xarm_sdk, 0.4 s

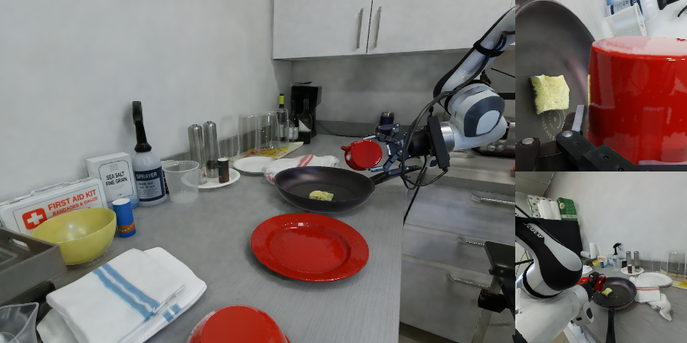R 524 -212 158, 88 40 -24, 34 -21 91, 82. Camera 432 584 363, 47 -82 -32, -87 -49 -1
arm.set_servo_cartesian([523.8, -211.6, 158.5, 104.8, -18.9, 109.3])
arm.set_gripper_position(824)

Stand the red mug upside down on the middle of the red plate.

arm.set_servo_cartesian([530.2, -140.2, 157.0, 108.9, -33.2, 106.5])
arm.set_gripper_position(433)
